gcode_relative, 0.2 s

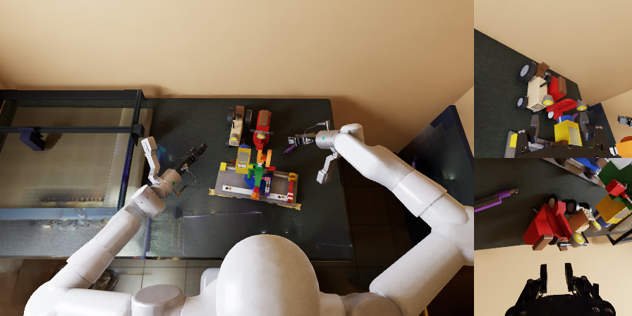R 557 -150 227, 44 46 -77, -41 87 29, 24. L 515 188 230, 82 -48 -30, -11 -65 76, 56. Camera 36 52 1191, 42 0 -91, 0 -100 0

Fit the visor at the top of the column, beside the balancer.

T1 G91 G1 X15.5 Y-9.7 Z-6.7 A-0.8 B1.3 C-8.3 S23.3
T2 G91 G1 X0.0 Y0.0 Z0.0 A0.0 B0.0 C0.0 S56.6
